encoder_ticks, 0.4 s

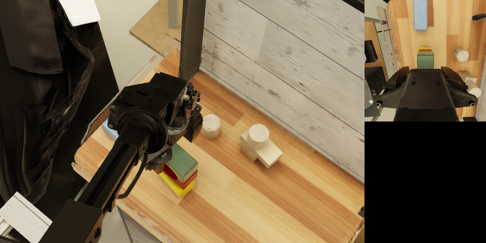R joints 22 -1 32 3 58 -67, 248 85 108, 0 1 -100, 100 -8 0, 51. Camera 58 -83 770, 32 25 -91, 62 -78 0
2293,2037,2410,2086,2713,1285,51

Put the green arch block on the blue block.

2291,2043,2400,2074,2729,1285,51
